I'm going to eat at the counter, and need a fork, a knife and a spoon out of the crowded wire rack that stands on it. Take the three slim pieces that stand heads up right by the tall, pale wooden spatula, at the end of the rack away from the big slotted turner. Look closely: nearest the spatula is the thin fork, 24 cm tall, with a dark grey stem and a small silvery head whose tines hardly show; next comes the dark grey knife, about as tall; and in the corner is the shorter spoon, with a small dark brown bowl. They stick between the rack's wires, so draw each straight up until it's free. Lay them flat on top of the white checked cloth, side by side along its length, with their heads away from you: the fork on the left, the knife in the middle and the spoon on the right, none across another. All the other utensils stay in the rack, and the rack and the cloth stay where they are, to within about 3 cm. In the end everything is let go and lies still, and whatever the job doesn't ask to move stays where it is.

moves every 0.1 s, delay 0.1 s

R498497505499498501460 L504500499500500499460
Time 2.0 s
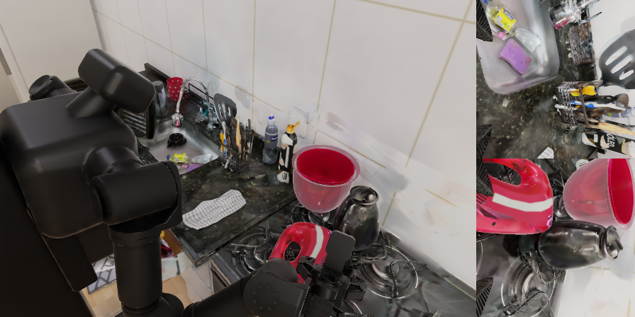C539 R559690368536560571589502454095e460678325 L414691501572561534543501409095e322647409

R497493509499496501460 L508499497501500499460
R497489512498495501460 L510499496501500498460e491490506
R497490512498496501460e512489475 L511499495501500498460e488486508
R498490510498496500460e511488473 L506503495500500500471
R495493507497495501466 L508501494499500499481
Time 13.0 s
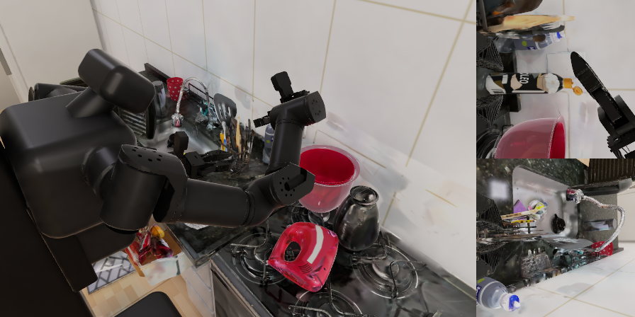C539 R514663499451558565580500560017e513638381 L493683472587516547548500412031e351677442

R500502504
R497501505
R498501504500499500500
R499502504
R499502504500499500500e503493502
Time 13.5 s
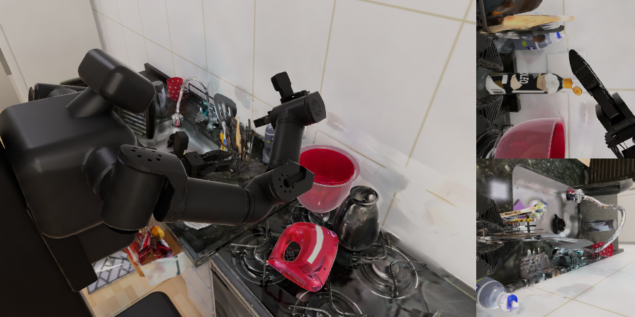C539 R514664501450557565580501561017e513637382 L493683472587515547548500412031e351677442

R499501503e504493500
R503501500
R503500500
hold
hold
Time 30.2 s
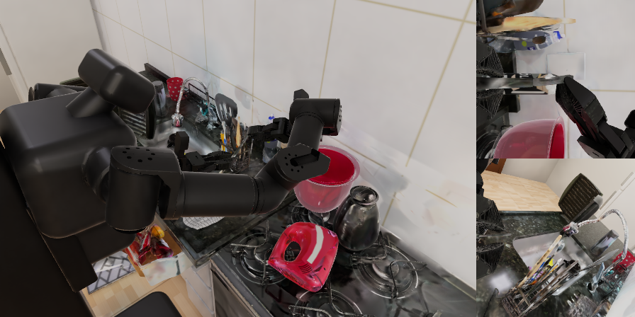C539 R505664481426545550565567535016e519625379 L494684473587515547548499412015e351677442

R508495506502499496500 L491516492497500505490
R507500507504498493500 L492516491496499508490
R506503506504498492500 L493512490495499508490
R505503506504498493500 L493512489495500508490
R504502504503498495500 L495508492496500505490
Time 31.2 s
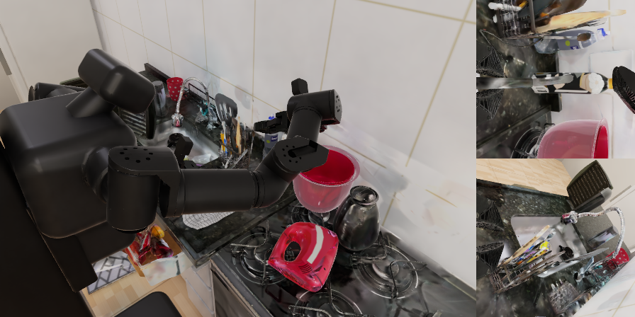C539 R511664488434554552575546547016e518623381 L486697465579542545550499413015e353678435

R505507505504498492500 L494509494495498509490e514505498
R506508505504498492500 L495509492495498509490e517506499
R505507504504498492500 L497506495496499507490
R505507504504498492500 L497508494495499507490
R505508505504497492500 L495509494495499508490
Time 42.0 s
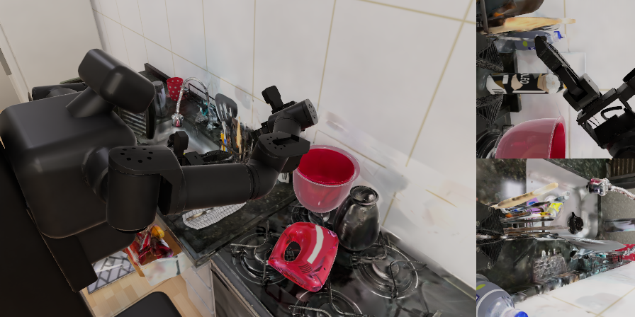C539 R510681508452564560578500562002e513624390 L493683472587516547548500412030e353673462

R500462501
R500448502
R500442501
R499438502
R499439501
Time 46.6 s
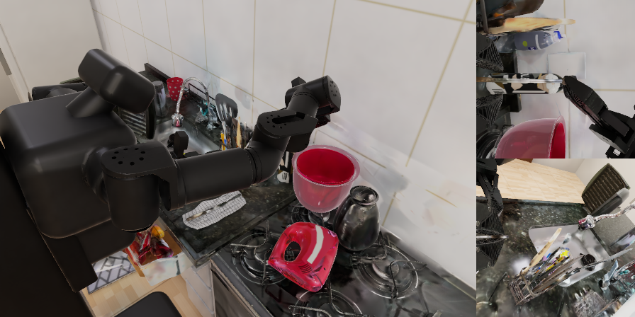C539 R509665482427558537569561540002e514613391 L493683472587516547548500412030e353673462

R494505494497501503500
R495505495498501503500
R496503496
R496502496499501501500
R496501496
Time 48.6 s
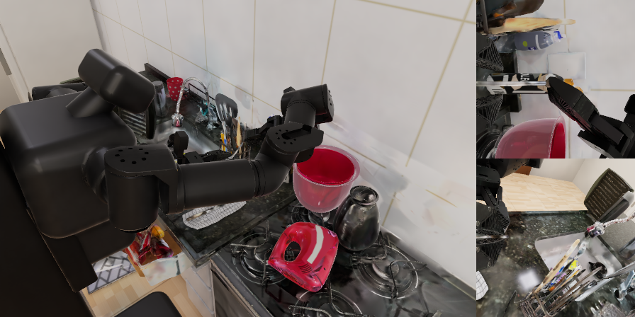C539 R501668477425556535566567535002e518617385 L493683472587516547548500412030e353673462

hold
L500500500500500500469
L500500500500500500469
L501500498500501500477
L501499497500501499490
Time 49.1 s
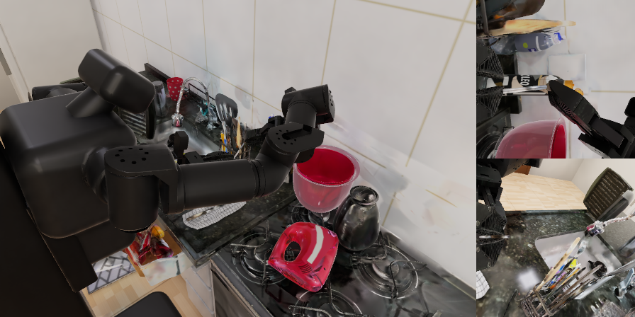C539 R502668477425556535566567535002e518617385 L493683473586516548548500412010e353673462

L501499497500501499490
L501499497500501500490
L501499497
L501499498
L501499498
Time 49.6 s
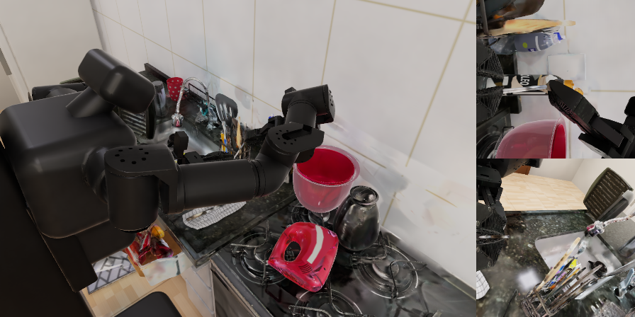C539 R501668477425556535566567535002e518617385 L493683473586516548548501412010e353673462

L501499498
L501499498
L501499498
L501499498
L501499498
L501499498499501499521
L501499498499501499521
L501500499500500500518
L500502501500499501508
hold
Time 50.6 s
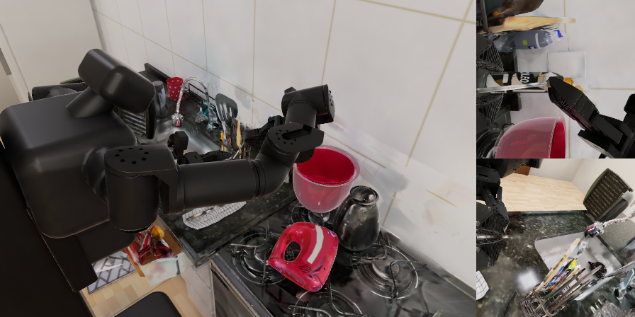C539 R501668477425555535566567535002e518617385 L493683472587516547547500412030e353673462

hold
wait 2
L507491504499498499500
L513483508497497498500
L517477508497496497500
L517478506497496497500
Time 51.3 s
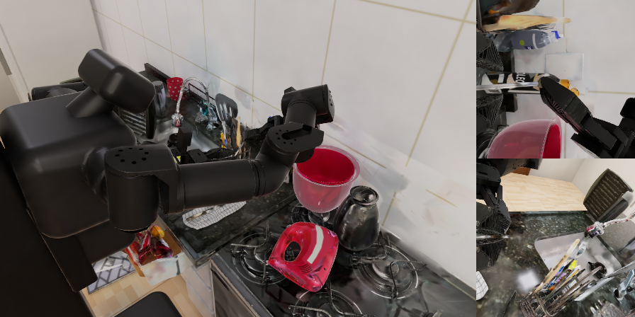C539 R501668477425555535566567535002e518617385 L497679474585516549551496414030e357675461

L511486502498498498500
L504494502
hold
hold
hold
L500500500500500500469
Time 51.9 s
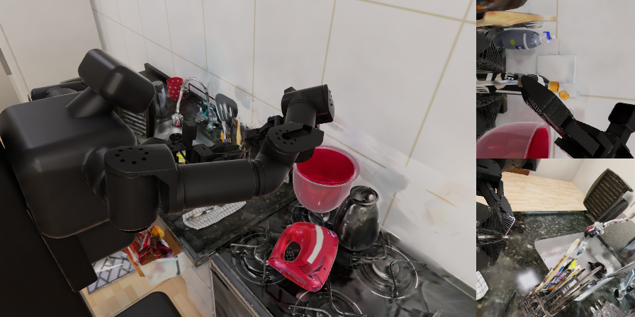C539 R501668477425555535566567535002e518617385 L500675475585516551552494415031e362677460

L500500500500500500469
L501499498500501500477
L501499497500501500481
L501499497500501500481
L501498497500501499481
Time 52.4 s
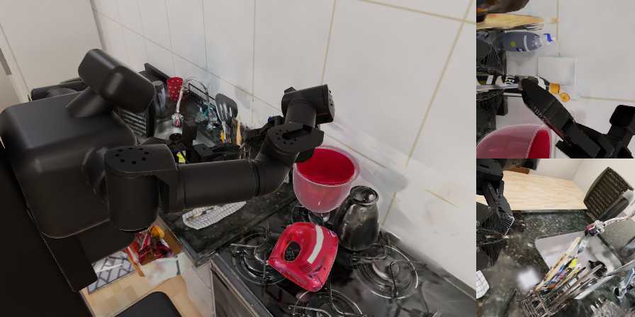C539 R501669477425556535566566535002e518617385 L500676476584516551553495415019e362677460

L501498497
L501499497
L501499497
L501498497
L501498497
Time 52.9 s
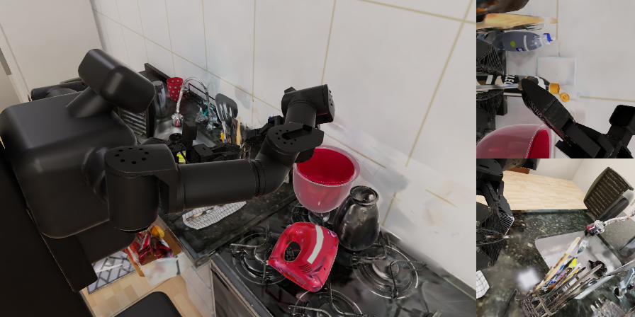C539 R501669477425556535566566535002e518617385 L500676476584516551553494415019e362677460

L501498497
L501498497
L501498497
R498499500500500501516 L501498497
R498499500500500501516 L501498497
R499500500500500501513 L500499498
R501500499500500500505
hold
R502501500
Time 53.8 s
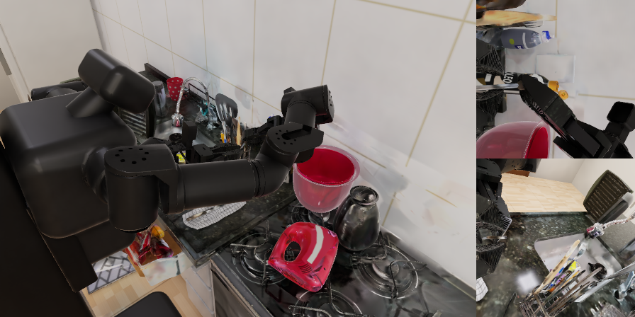C539 R500668477424555535565567535015e518617385 L500675475585515550552494415019e361677460

R503501500
hold
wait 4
R503495502 L497505498
R506491504 L493510496499500501490
R508489506 L491514494
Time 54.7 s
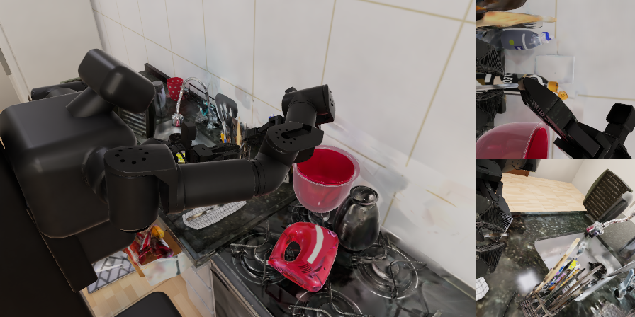C539 R502667477424555535565567535016e517617385 L499676474585515551552494415019e361677460

R506492507503500497500 L493514494498500504490
R505495507505499495500 L496515493497500507490
R503495506506499495500 L498513493496501507490
R504498506506499495500 L498510495496500506490
R503497506506499496500 L498509497497499506490
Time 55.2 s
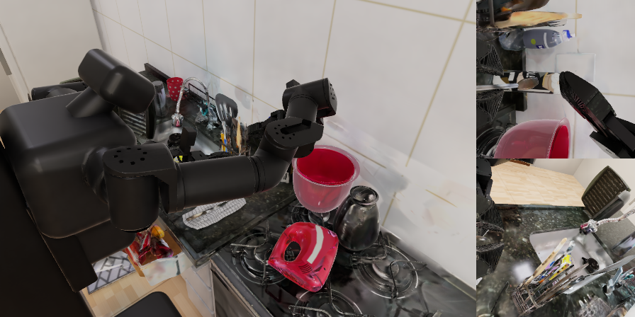C539 R505664481428558539569559541016e518615385 L496684471583527549552495415019e360677458

R503499506506499496500 L499510495496500507490
R503499506506499495500 L499510495496500507490
R503500506506499494500 L499509496496500507490
R503499506507499494500 L499509495496500507490
R502499504505500496500 L500505498497500505490e509505489
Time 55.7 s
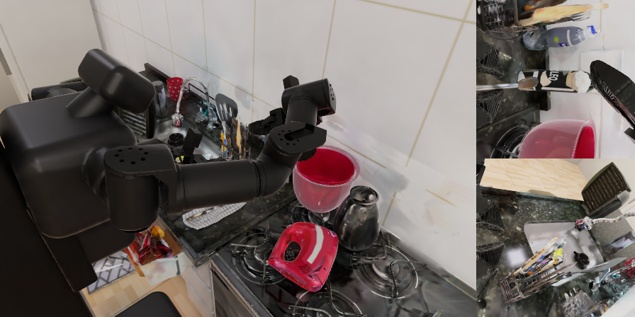C539 R506664484432560543573549548016e519616383 L494691467578541547553496415019e363679456

R502500504505500497500 L501506497497500505490e510505488
R502500505506499496500 L499510495496499506490
R503500505506499495500 L498512494496499507490
R503499506506499494500 L499511495496500508490
R502499505505499496500 L500508497497500505490
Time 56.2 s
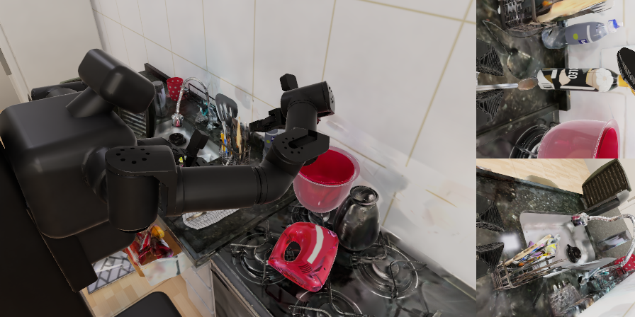C539 R508663488437560549577536553016e520618379 L493697464572555543553497415019e369681451

R502500505505499496500 L501507499497499505490
R503501506506500495500 L499511496496500507490e515502500
R502500506507499495500 L500510495495500507490e516501502
R502501506507499495500 L500511497496500507490
R502501504505500496500 L501508498497500505490
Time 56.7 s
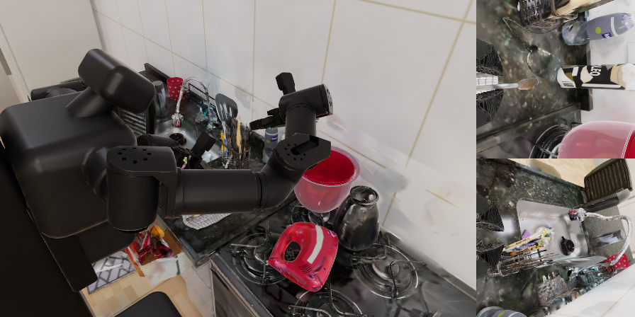C539 R509663491442560555578523558016e521620377 L492703461565566539553498415019e375682449

R501501505504499496500 L500508498497500505490
R501501507505499496500 L499510496497500507490
R500503509506499495500 L500512495496499507490e515500501
R499503508506499495500 L501512495496499507490e514499504
R500502507505499496500 L500511497497500506490
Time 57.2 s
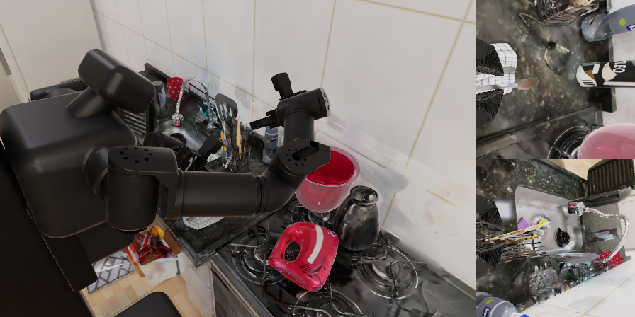C539 R509664495446559560579510561016e521623376 L491709459556575535554499416019e381683447

R499504507504500497500 L501510496497501505490
R498506508503500498500 L500511497498500504490
R495506508502499498500 L501511498498500504490
R496506509502499498500 L500510497498500504490e504498511
R496506508502500498500e496509505 L501508498498500503490e503497515
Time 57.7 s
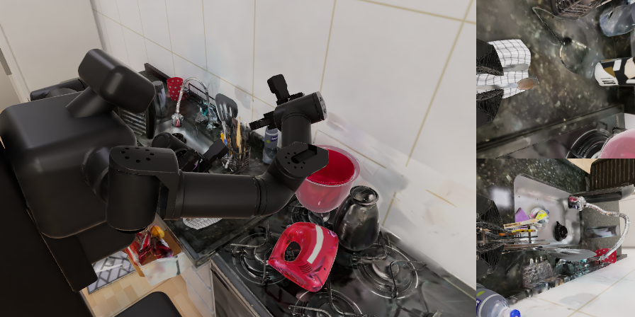C539 R509666499448558563578503562016e520625376 L490715456550581531554499416019e385683447

R497506507502500499500e496509504 L500508499499501503490
R494504507 L500507498
R496503506502500499500 L501506498499500502490
R498502503 L501506498e501497511
R498501500 L502505499e499497515
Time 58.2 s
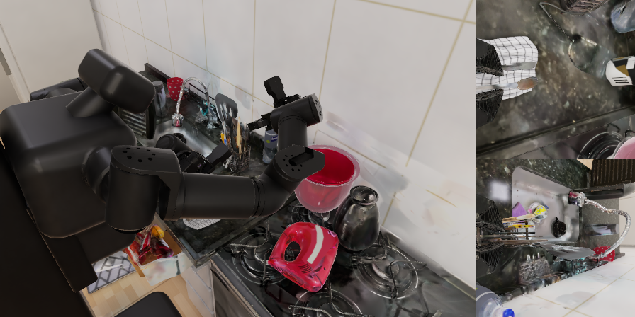C539 R508668502449557564579500562016e519627377 L490719455546584529554499416019e385682451

L501505501
L501504500
L501504500
L500504500
L500505499e499497510
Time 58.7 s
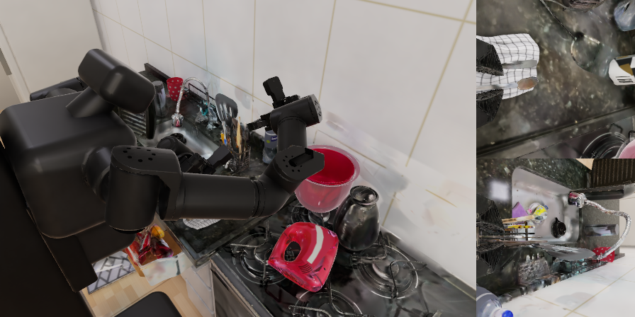C539 R508668501450557564579500562016e519628377 L490721456547583530554500416019e385681454

L500505499e499497511
L501504500
L501504500
L501504501
L500505500
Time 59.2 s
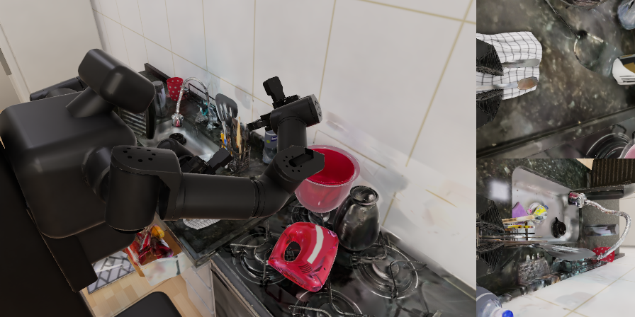C539 R508668501450557565579500562016e519628377 L490723456547583530554500416019e384681457

L500505499
L500504499
Le501498506
Le501498506
hold
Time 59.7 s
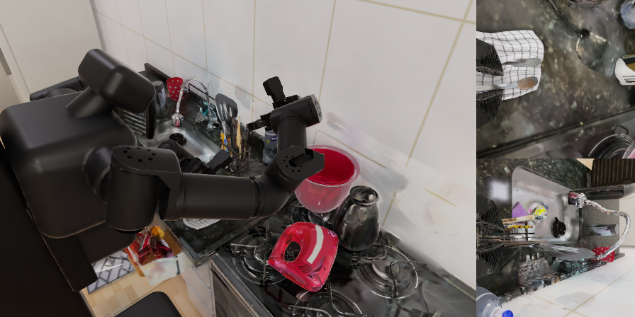C539 R508668501450557565579500562016e519628377 L490725455547583530554500416019e384680457

hold
hold
R497504504 L500500500499500501514
R494507508 L500499500499500501510
R493506507 L501499501500500500509
R493505506 L500494501
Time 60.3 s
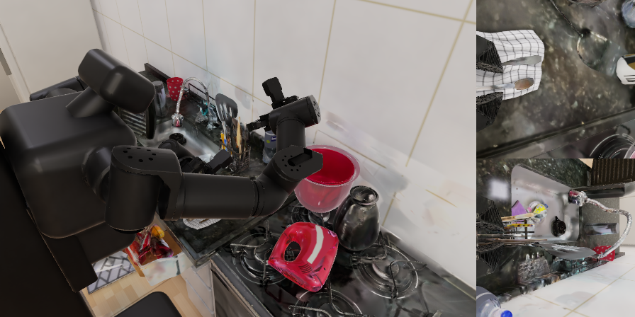C539 R507669503450557565579499562016e518628378 L490725456546584529554500416027e384680458

R495505506 L500488500
R494506506 L501484500
R494506506 L502482500
R494506505 L502483501501500497500e501497509
R494505505 L503483503502500495500e496497511
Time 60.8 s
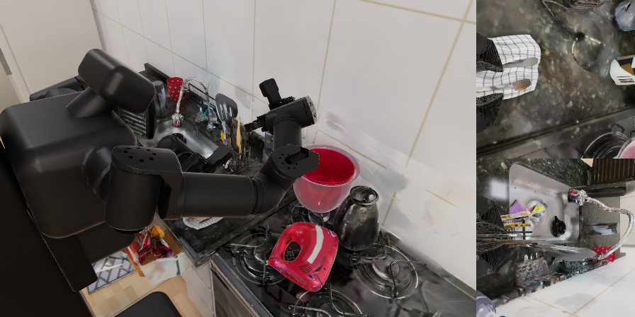C539 R505671506450557565579499562016e517629381 L490718456547583530554500416028e385680459

R495504504 L501485504503501495500
R496504504 L501484503503501495500
R496504504 L500485503503501496500
R495505504 L500486501502501496500
R496503503 L500492501
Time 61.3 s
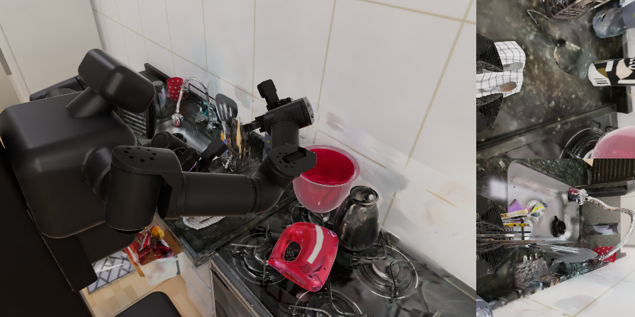C539 R503673507450557565579499562016e516630383 L491710458554577534553500415028e382679462

R497502502 L500492502502501496500
L500489505504501493500
L499487505504501492500
L498488504504501492500e482501496
L498493502503501495500e488502492
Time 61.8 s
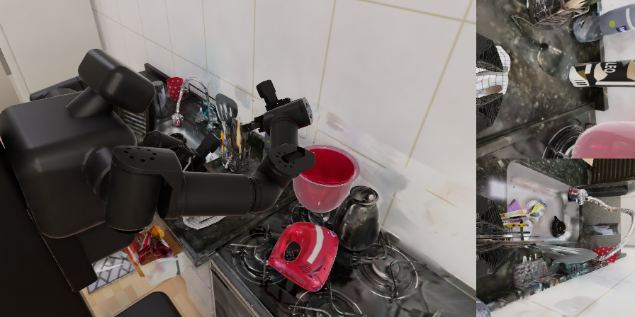C539 R503673508450557565579500562016e515630383 L492704461564567538552499415028e377678464

Re501494502 L498494502502501496500
Re502494501 L500490505504501493500
R502500499 L500487506505500491500
R502499499 L498491502504501493500
L499491503504502493500
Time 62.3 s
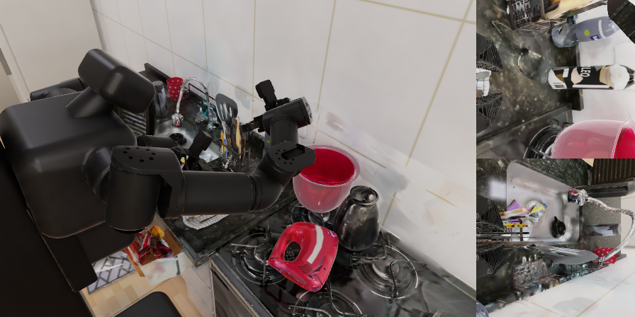C539 R503673508450557565579499562016e516629383 L492698464572556542551499414028e369677464

L499490505504501492500
L499490504504501492500e483496501
L499491503504501493500
L498497501502501497500
L498497501502501497500
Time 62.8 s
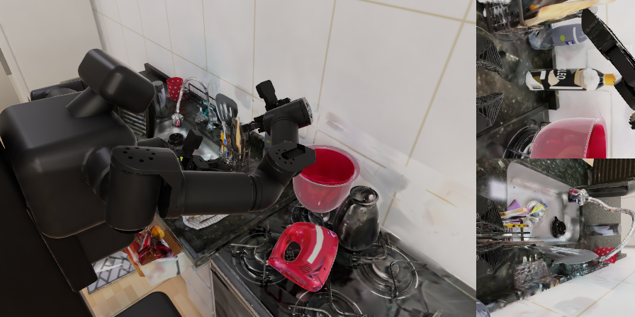C539 R503673508450557565579500562016e516629383 L493693467579542545550500413028e362675466

L500494502502501495500
L499494502502501495500
L499495502503500495500
L499496503503500496500
L499499501502501497500
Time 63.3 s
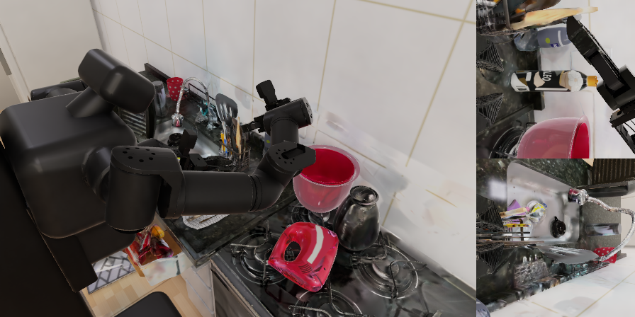C539 R503673508450557565579500562016e516628383 L493689469582533546549500413028e359673467

Re501495502 L499498502501501497500
Re501494502 L499499501501500498500
R502501500 L499499502501500498500
L499499501501500498500
L499499502501500498500
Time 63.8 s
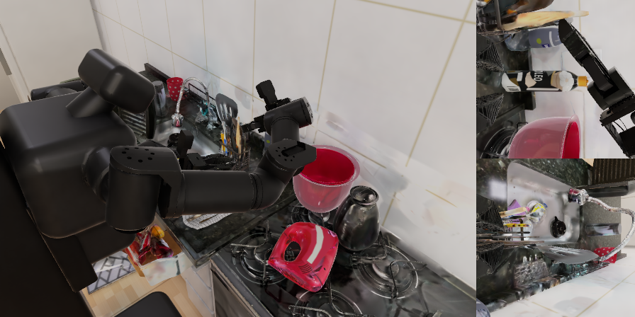C539 R503673508450557565579499562016e516627383 L493686471585526547548500413028e357672468

L499499501501501498500
L499499501501500498500
L499499501501500498500
L499499501501500498500
L499499502501500498500
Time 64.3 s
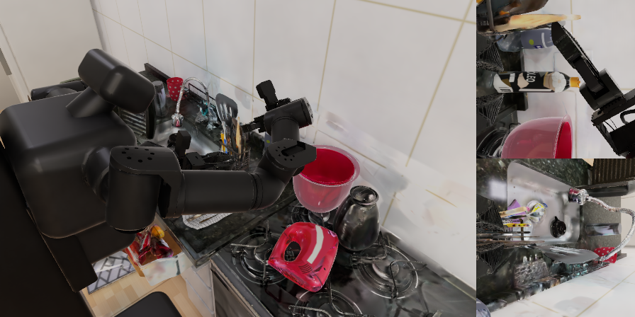C539 R503674508450557565579500562016e516627383 L493684471586520547548500412028e356671469

L500499501501500498500
L500499502501501498500
L499499502501501498500
L499501502e497501496
L499502500e498502495
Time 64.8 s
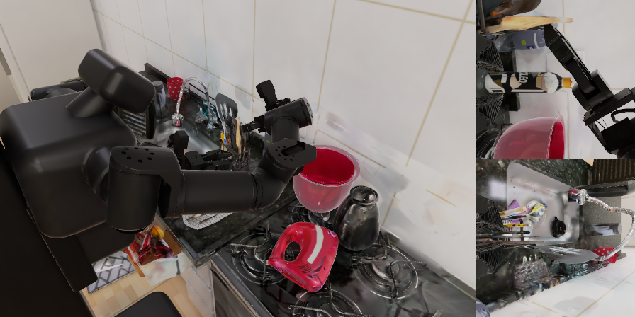C539 R503674508450557565579500562016e516627383 L494682472587515546547500412028e355670469

L499502500
hold
hold
hold
R500500500500500500485
R500500500500500500485
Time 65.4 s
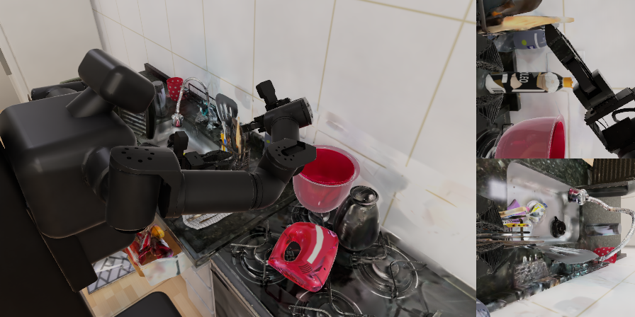C539 R503674508450557565579500562011e516627383 L493683472587516546547500412028e354671468

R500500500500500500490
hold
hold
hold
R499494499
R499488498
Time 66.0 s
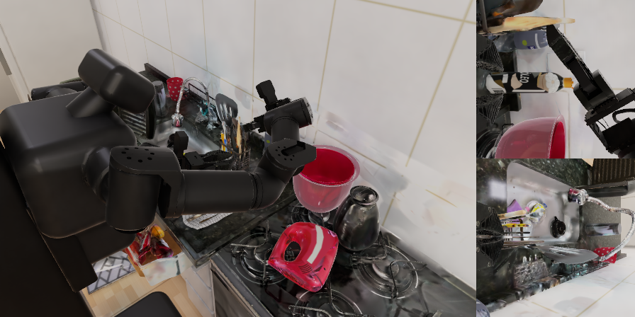C539 R503673508450557565579500562001e516627383 L493683472587516547547500412028e354671468

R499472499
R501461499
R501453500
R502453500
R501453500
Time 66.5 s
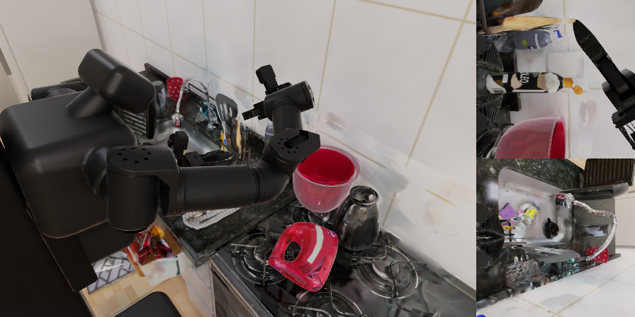C539 R502657507449558564579500562000e518619383 L493683472587516547547500412028e354671468

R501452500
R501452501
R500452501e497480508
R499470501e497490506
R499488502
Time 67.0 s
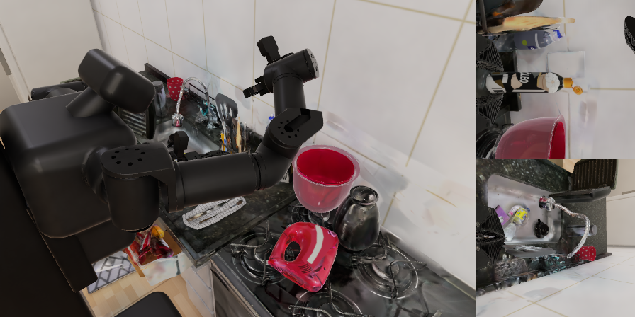C539 R502636508450557565579499562000e518610385 L493683472587516547547500412028e354671468

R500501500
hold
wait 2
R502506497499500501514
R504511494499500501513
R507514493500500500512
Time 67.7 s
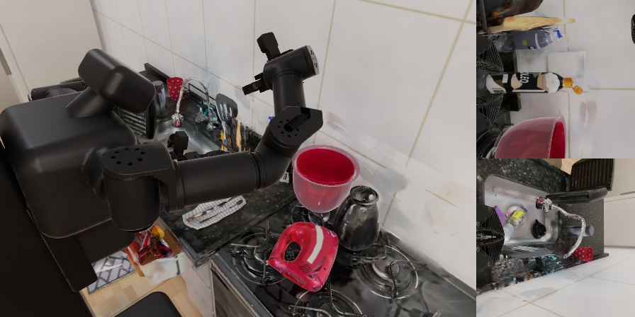C539 R503637507449557564578500562009e519610385 L493683472587516547547500412028e354671468

R508514493500500500505
R506514493
R505514494
R506515494
R506515494
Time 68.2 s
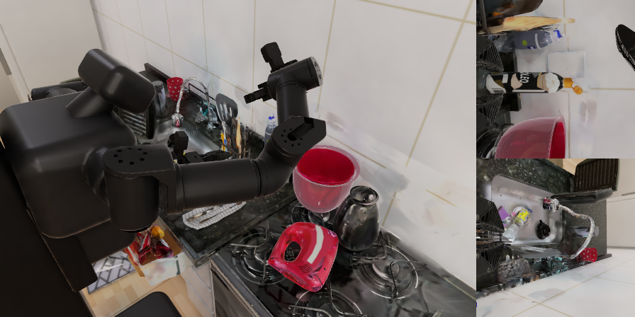C539 R505644504449557564578500562013e520614381 L493683472587516547547500412028e354671468

R506516494
R505515494
R504512495
R504512497
R503514498
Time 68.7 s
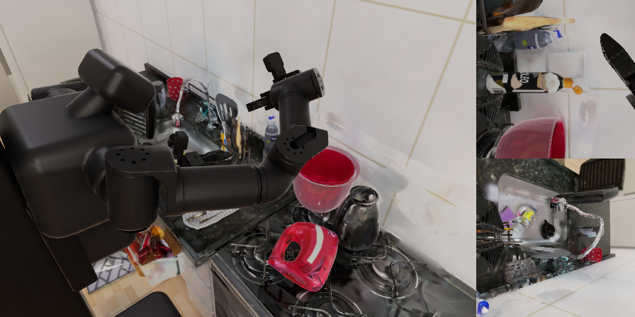C539 R507650502449557564578500562013e520618379 L493683472587516547547500412028e354671468

R503517498
R503517498
R503516498
R504517497
R504511498
